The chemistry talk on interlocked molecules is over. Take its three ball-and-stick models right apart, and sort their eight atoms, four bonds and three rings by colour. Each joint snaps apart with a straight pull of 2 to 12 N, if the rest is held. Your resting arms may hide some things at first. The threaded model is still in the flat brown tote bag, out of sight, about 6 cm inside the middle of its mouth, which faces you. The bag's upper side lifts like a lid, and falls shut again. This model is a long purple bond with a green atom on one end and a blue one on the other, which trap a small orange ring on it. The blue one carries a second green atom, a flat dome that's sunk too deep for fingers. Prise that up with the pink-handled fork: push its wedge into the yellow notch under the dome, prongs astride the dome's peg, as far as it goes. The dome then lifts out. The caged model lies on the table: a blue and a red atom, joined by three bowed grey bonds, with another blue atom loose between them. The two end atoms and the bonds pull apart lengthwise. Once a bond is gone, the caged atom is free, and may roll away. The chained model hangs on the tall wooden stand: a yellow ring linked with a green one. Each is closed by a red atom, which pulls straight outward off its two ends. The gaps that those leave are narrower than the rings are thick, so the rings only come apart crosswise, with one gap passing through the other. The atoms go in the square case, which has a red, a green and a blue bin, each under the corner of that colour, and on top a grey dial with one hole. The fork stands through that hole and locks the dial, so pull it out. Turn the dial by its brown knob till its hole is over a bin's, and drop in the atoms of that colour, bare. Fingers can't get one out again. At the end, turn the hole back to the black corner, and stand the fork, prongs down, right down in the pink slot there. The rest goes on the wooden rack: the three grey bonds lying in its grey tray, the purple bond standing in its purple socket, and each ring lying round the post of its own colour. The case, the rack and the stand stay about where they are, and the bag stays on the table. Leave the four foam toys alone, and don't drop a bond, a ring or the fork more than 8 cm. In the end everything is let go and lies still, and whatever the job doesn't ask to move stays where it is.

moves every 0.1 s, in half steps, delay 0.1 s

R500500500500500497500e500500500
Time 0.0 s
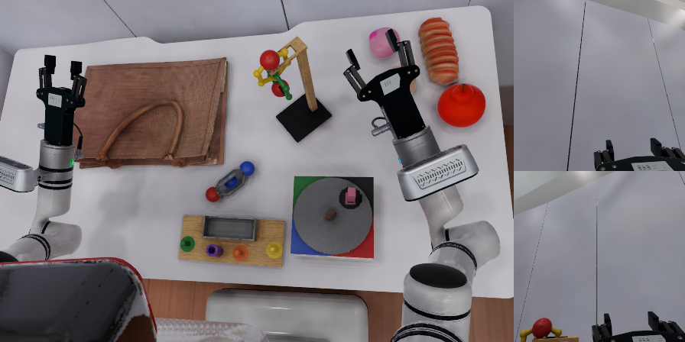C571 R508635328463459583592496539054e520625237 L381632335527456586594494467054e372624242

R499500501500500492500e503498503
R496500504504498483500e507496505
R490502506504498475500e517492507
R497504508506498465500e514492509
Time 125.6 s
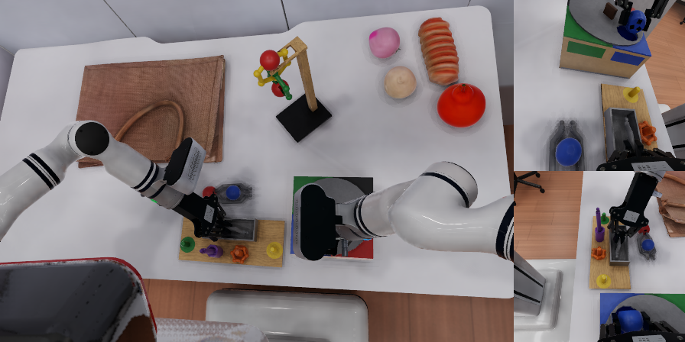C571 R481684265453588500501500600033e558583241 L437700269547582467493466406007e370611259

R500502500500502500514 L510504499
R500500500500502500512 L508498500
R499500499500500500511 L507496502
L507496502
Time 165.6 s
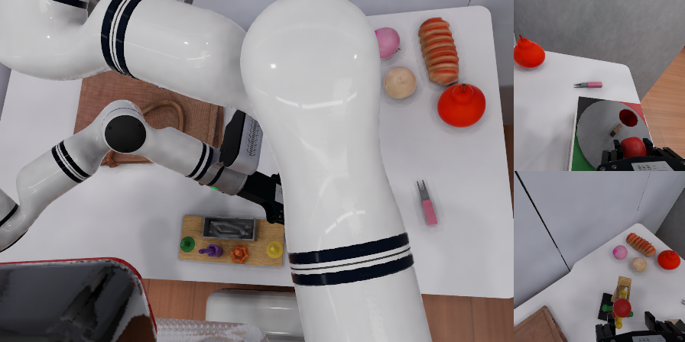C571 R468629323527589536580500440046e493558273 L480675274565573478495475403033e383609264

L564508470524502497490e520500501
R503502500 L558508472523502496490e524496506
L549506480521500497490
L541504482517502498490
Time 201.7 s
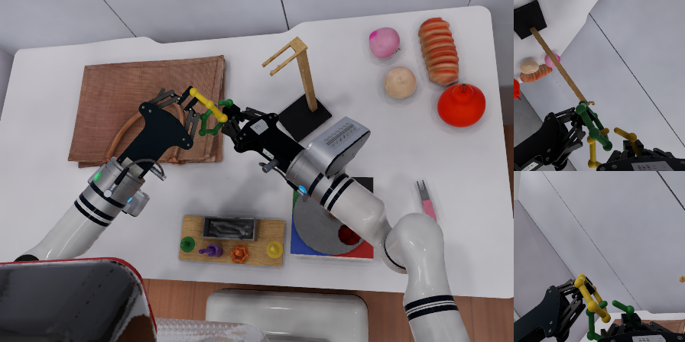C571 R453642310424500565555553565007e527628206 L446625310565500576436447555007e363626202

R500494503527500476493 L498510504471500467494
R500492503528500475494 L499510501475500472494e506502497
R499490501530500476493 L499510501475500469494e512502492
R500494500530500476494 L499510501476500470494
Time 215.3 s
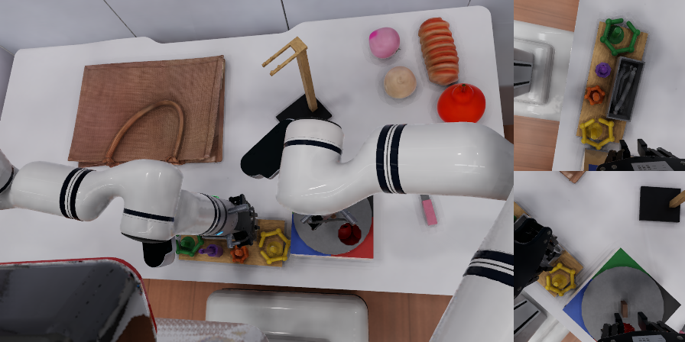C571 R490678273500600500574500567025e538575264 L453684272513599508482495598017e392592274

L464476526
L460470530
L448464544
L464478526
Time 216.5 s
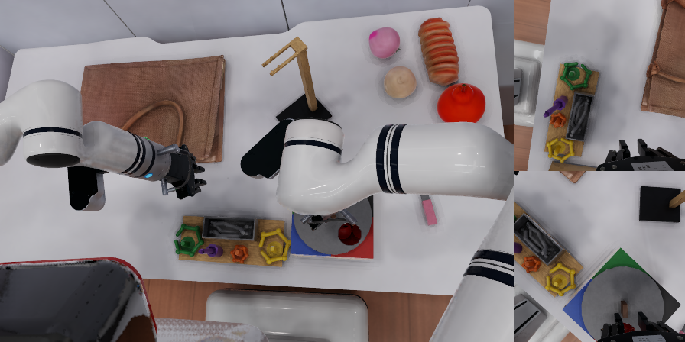C571 R490678273500600500574500567025e538575264 L432668290512599508481494598017e371580276

L482490510
L485492508
L488492505
L490494504
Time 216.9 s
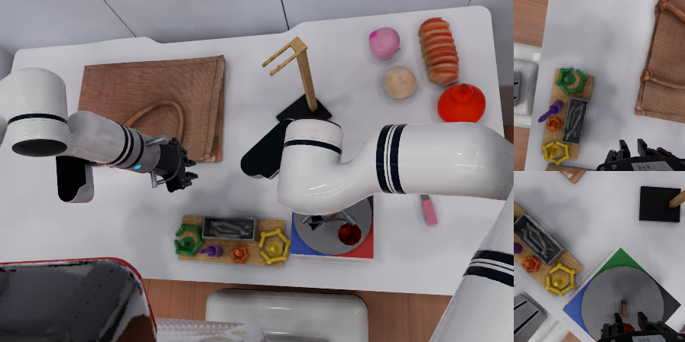C571 R490678273500600500574500567025e538575264 L429666292512599508481495598017e368579275

L491494505
L491494505
L493494504
L496496501
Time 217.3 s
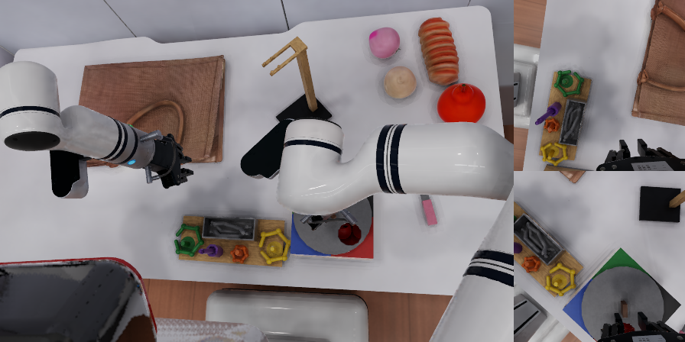C571 R490678273500600500574500567025e538575264 L427665294512599508481495598017e367578275

hold
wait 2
R500514500
R500526500
R501528499
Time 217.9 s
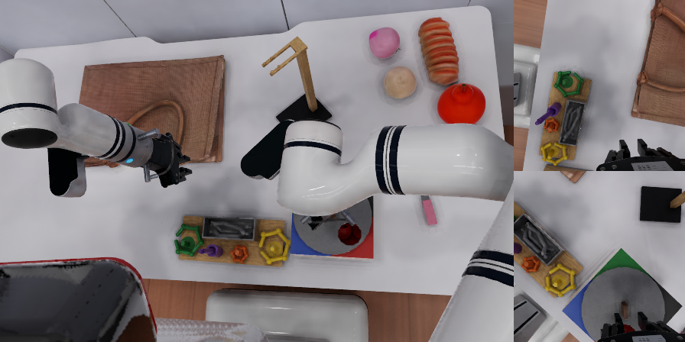C571 R490679273500600501574500567025e538576264 L427665294512599508481495598017e366578275

R500516500
R500514500
R501516501
R501516499
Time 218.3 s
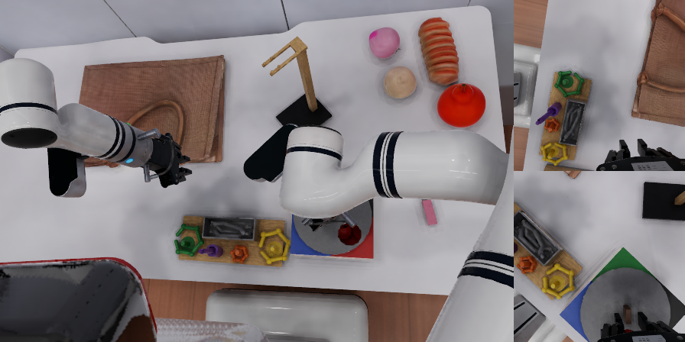C571 R490683273500600501574500567025e537579264 L427665294512599507481495598017e366578275

R501514499
R501514499
R501514501
R501510501e502520493
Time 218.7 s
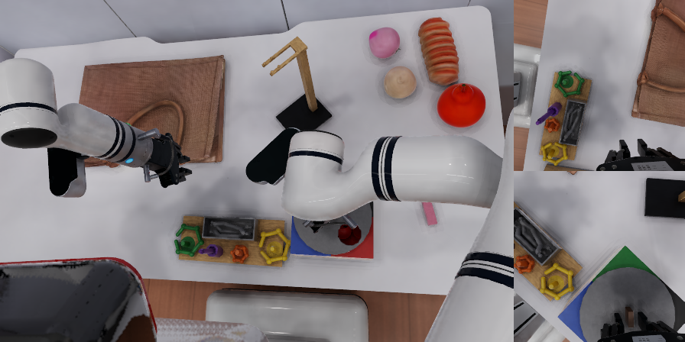C571 R490686273500600501574500567025e537581264 L427665294512599507480495598017e366578275

R501506501499502499474e503516495
R501504499497502500474
R501502499500502500485
R500500500500502500493
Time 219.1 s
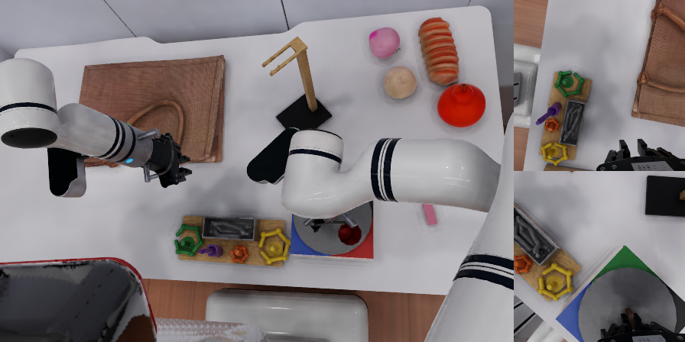C571 R490687273500600500574500567008e537583263 L427665294512599507480495598017e366578275

R500500500500500500493
R500500500500500500493
R500500500500464500493
R500500500500428500493
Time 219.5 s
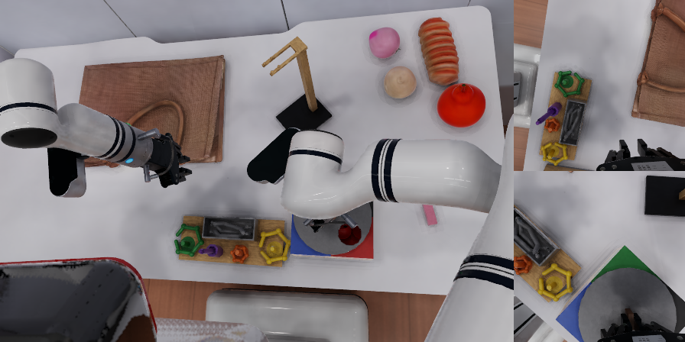C571 R490687273500600500571500571008e537583264 L427665294512599507480495598017e366578275

R500500500500418500493
R500500500500418500493
R500500500500418500493e503502497
R500500500500418500493e506508495
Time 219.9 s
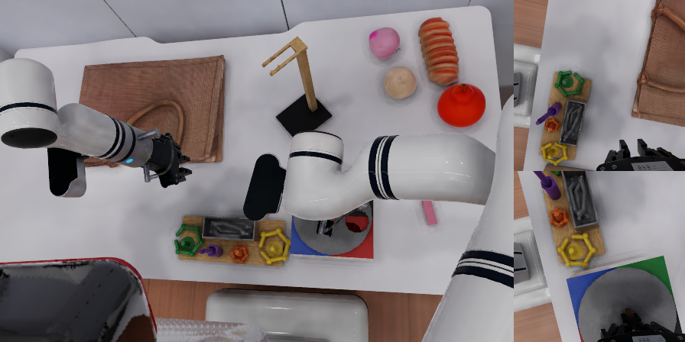C571 R490687273500600500518500598008e536580265 L427665294512599507480495598017e366578275

R499500499500420500493
R500500500500420500493
R500500500500418500493
R500500500500418500493e504504496
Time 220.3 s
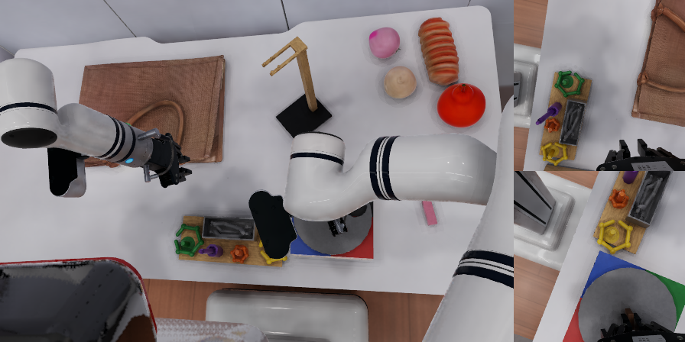C571 R490687273500600500457500590008e537580265 L427665294512599507480495598017e366578275

R500500500500454500520e507512493
R500500497500490500520
R499500499500500500516
hold
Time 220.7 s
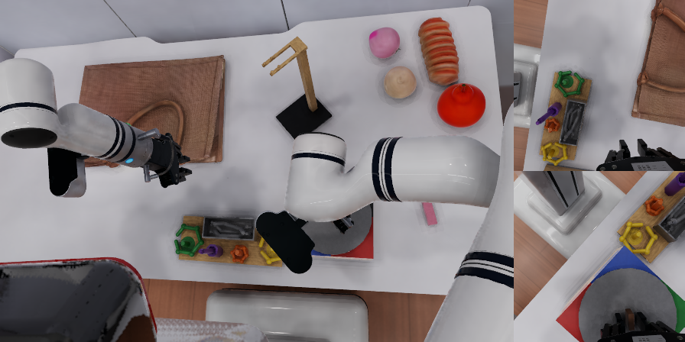C571 R490687273500600500434500575024e537580264 L427665294512599507480495598017e366578275

hold
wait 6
R508470503503508506507
R515440505504514510507
R528456510506522516505
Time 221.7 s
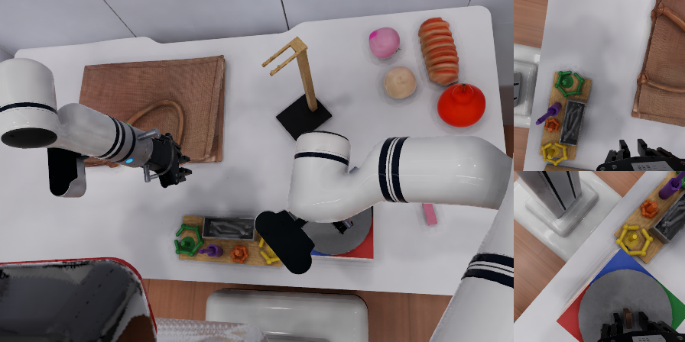C571 R490685273498600500435498576028e538579264 L427665294512599507480495598017e366578275

R535484512507530520500
R539498508507532520500
R538498509507532520500
R536500508507532520500
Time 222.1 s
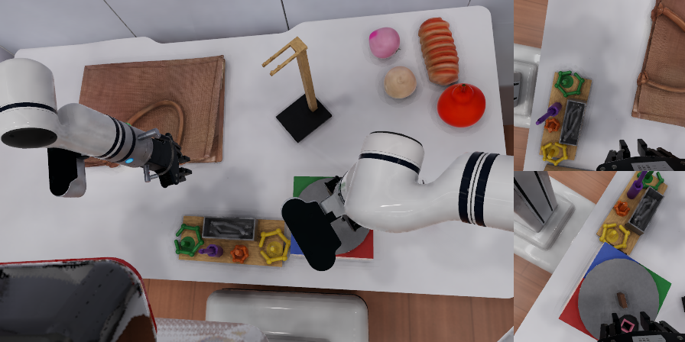C571 R495679275483598508454485587032e553574251 L427665294512599507480495598017e366578275

R536500508507532520500
R535500506507532523500
R535498506507532523500e536498420
R538502506507534520500
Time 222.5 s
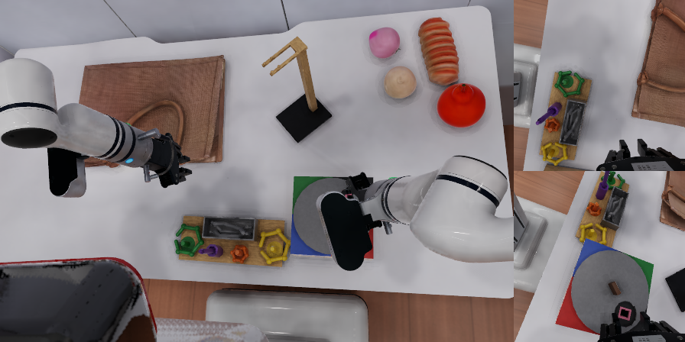C571 R500678278470594519477474594032e562572237 L427665294512599507480495598017e366578275

R537506502507534520500
R535506501506532522500
R535504501506532522500
R534508499506532522500
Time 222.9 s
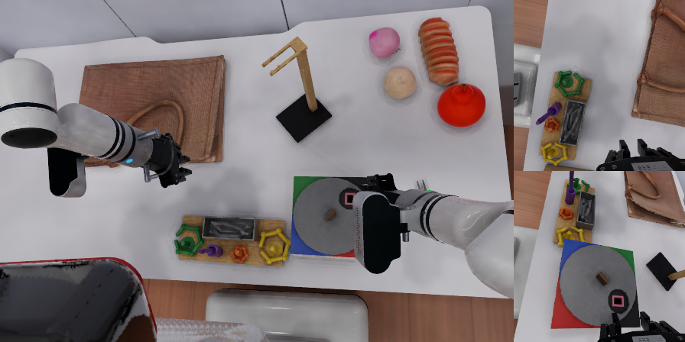C571 R506679279462588530499468595032e566573224 L427665294512599507480495598017e366578275

R534510496506532522500
R536510498507534523500
R534512496507536523500
R527526473500542530500e468588368
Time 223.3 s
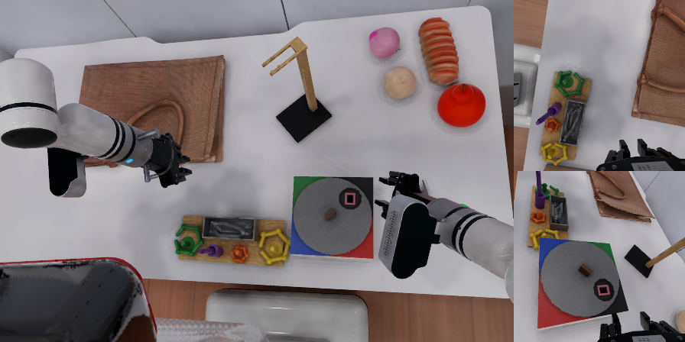C571 R514679282458578546525461589032e566578209 L427665294512599507480495598017e366578275

R522528470501536528500
R523524477504534529500
R518526476504534529500
R517526480504534529500
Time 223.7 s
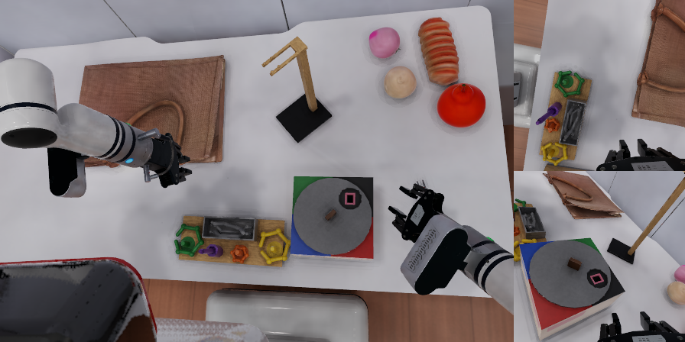C571 R520683278458569559552465578032e557594187 L427665294512599507480495598017e366578275

R518526481506534527500
R519524483507532526500
R518526481507532526500
R518526481507532526500
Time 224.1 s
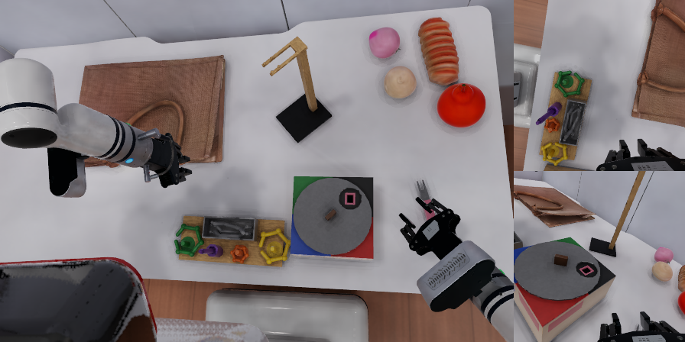C571 R526688275462559571573472562032e543605177 L427665294512599507480495598017e366578275

R520526480507532526500
R521526481509532525500
R522526483509532525500
R509514492506518516500
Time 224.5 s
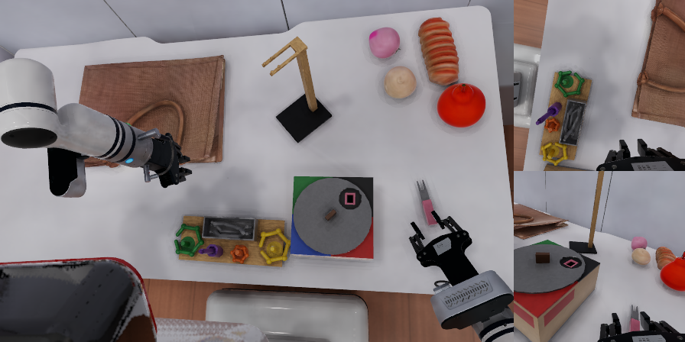C571 R531693271469550581587481545032e533613175 L427665294512599507480495598017e366578275

R506512497506516513500
R513512496508518515500
R513518491505518514500
R504504502505510509500
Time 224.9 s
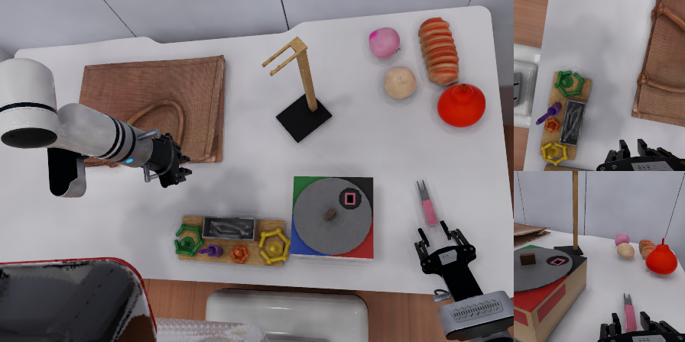C571 R535698268477544587595491530032e528618178 L427665294512599507480495598017e366578275

R504504502504508507500
R507506499504508507500
R507508499503508506500
R504504502503508506500
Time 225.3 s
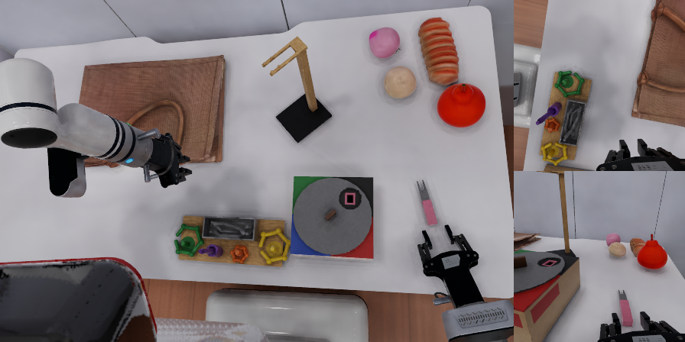C571 R537699267481541589597496523032e527620181 L427665294512599507480495598017e366578275

R507504499504508507500
R509506498504508507500
R504504502504506504500
R500500506
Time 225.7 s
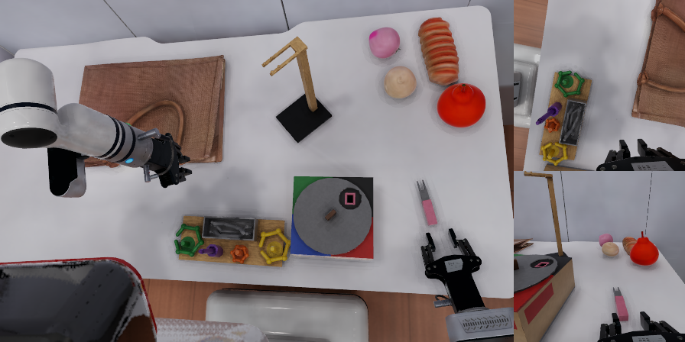C571 R538701265484538591599500517032e526622184 L427665294512599507480495598017e366578275

R498498504
R501498504
hold
hold
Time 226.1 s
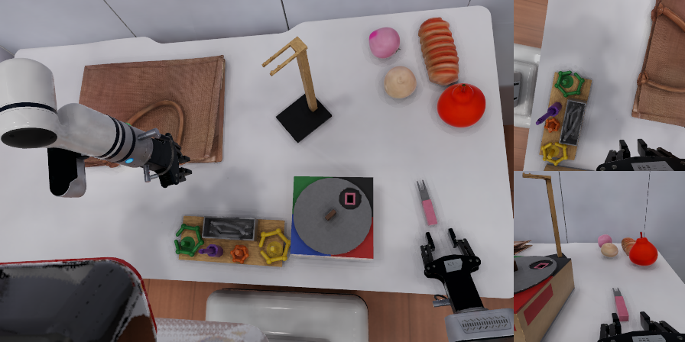C571 R538701266485538591599500516032e526623185 L427665294512599507480495598017e366578275

hold
hold
R496504514
R493510528
R493508522
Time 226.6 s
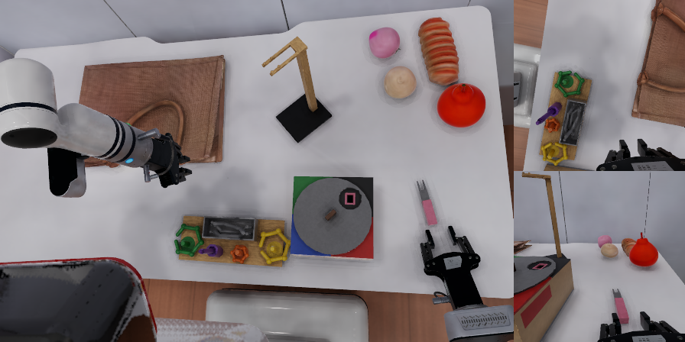C571 R538701267485537591599500516032e526623186 L427665294512599507480495598017e366578275

R493508519
R496510520
R496510522
R498506513
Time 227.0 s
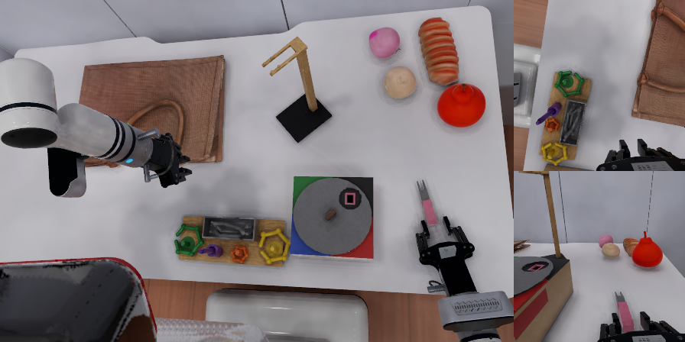C571 R537703272485537591599500517032e526624189 L427665294512599507480495598017e366578275

R497504511
R497506511
R495506512
R495504512
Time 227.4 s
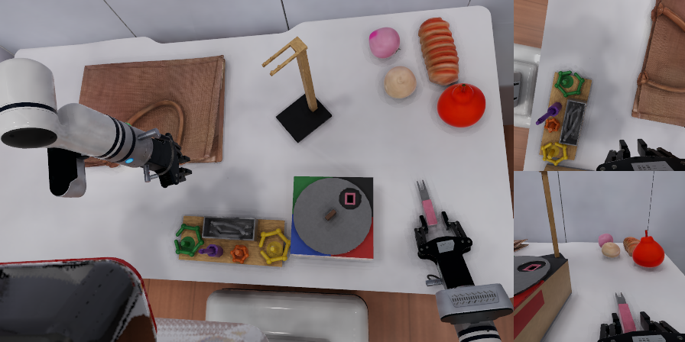C571 R536704274485537591599500517032e526625192 L427665294512599507480495598017e366578275

R498504513
R498504513
R497504505500502500467
R499502501500502500467
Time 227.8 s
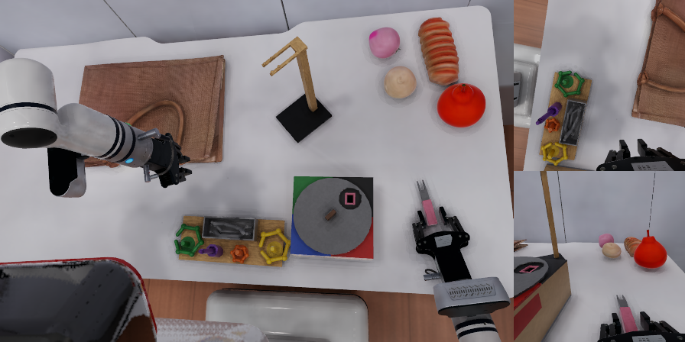C571 R536705276485537592599500516027e526626193 L427665294512599507480495598017e366578275

R500502500500502500479
R501502499500500500485
R499502499499500501485
R499500499499500501485
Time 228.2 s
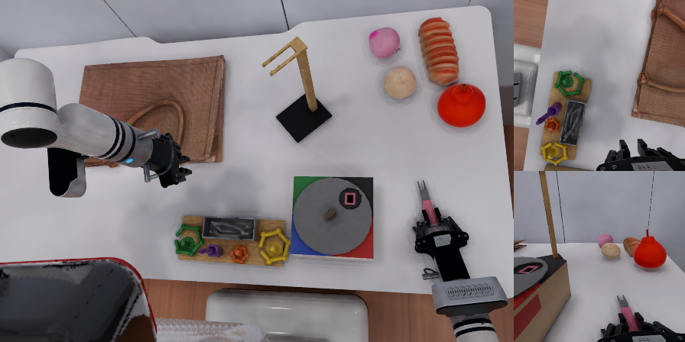C571 R536705277485537592599500516015e526626194 L427665294512599507480495598017e366578275

hold
hold
hold
hold
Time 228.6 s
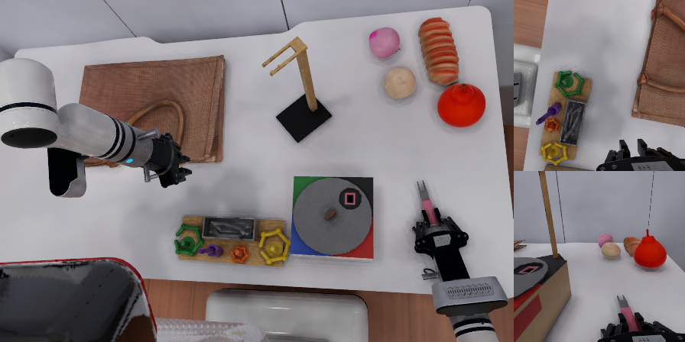C571 R536705277485537592599500516015e525626193 L427665294512599507480495598017e366578275

hold
R501472501497502500490
R500444503494504503490
R507450499484514506490
R510472499472522511490
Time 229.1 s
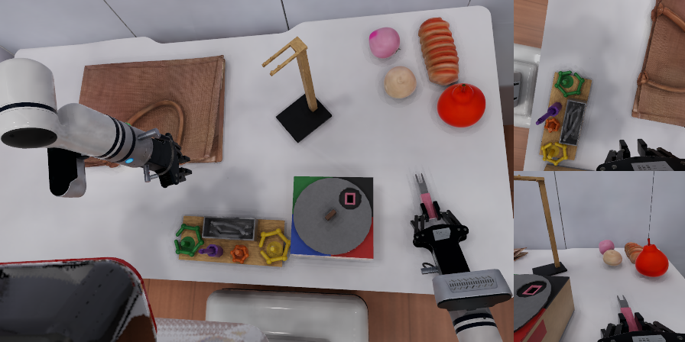C571 R534698279486539591599504513015e524622182 L427665294512599507480495598017e366578275

R507478505471524513490
R511480506472522511490
R512482508472522511490
R512478513471522510490
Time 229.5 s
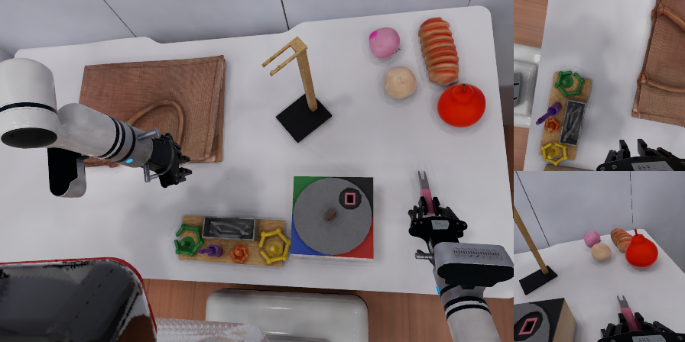C571 R533693280494556583598518495015e531612173 L427665294512599507480495598017e366578275

R509474516472520511490
R510472518474520510490
R508474517474520513490
R498472518475522514490
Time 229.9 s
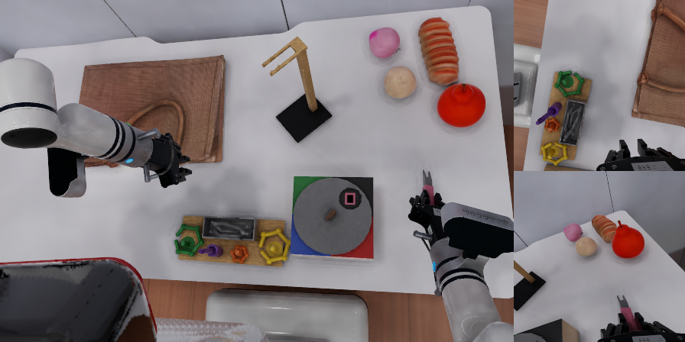C571 R534690282500571570593525474015e551601184 L427665294512599507480495598017e366578275

R493474517475522514490
R484474515475522517490
R482474513478522517490
R481472512479522519490
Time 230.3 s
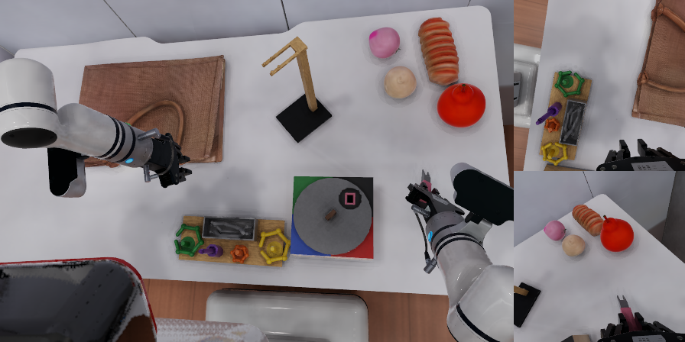C571 R532686284501583555583529453015e562593202 L427665294512599507480495598017e366578275

R478474509479524519490
R477472510478524517490
R468474507479524519490
R470474505479524519490
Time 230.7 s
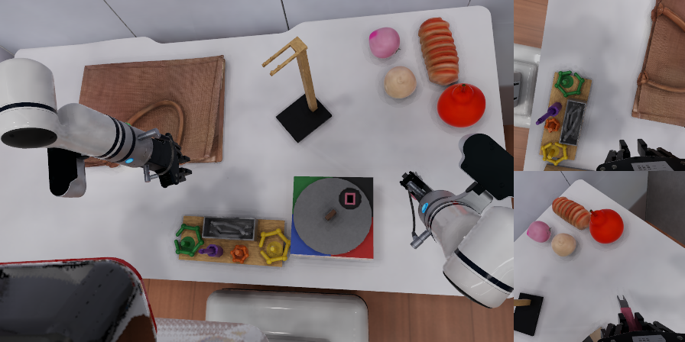C571 R527681284498591541569531434015e564588215 L427665294512599507480495598017e366578275

R472476501479526519490
R469474504480526520490
R466474501480526520490
R465474499480526520490
